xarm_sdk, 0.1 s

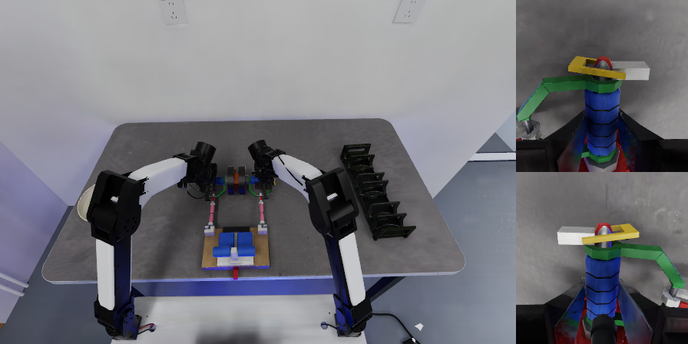R 472 -70 60, 44 11 -89, -90 -2 -44, 29. L 470 107 58, 45 -13 -88, 89 2 45, 28. Camera -126 -53 815, 64 -1 -76, -1 -100 0
right.set_servo_cartesian([472.2, -69.6, 60.0, -153.6, 5.5, -86.2])
right.set_gripper_position(276)
left.set_servo_cartesian([470.4, 106.9, 57.9, 152.9, 7.1, 87.9])
left.set_gripper_position(273)

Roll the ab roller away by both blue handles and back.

right.set_servo_cartesian([464.7, -70.9, 58.3, -155.2, 5.2, -86.4])
right.set_gripper_position(3)
left.set_servo_cartesian([461.8, 106.0, 55.3, 155.0, 6.9, 87.7])
left.set_gripper_position(1)
